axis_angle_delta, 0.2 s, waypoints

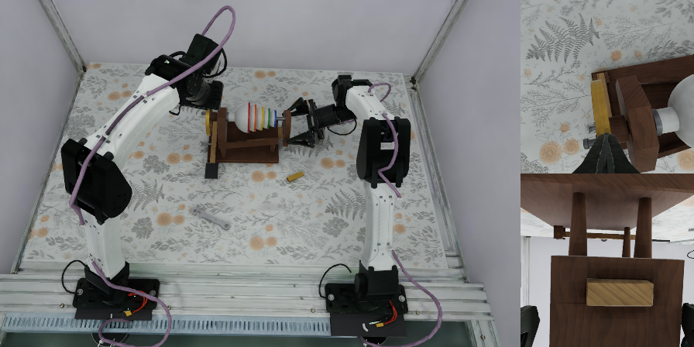R 451 -115 100, -8 91 -40, -99 -12 -6, 89. L 441 103 223, 52 -8 -85, -16 -99 0, 0. Camera -188 -18 956, 49 -2 -87, 1 -100 3

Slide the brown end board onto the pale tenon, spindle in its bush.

right position: -0.3 -0.7 -0.8; rotation: -0.20 0.69 -0.69 2.4; gripper: 8.9
left position: 0.0 0.0 0.0
